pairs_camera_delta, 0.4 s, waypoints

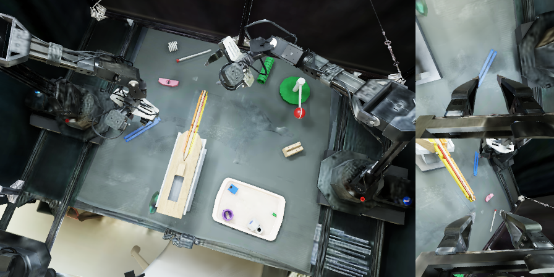R 18 -204 837, -74 18 65, -53 -75 -40, 61. L -238 -60 914, -19 49 85, -88 -47 7, 43. Camera 936, 0 -25 -97

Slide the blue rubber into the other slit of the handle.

R: position x=+2 y=-2 z=+6 rotation rx=-0.5 ry=+0.3 rz=+0.4 grip=+1 | L: position x=+26 y=-14 z=+3 rotation rx=+6.7 ry=+12.2 rz=+13.4 grip=-1
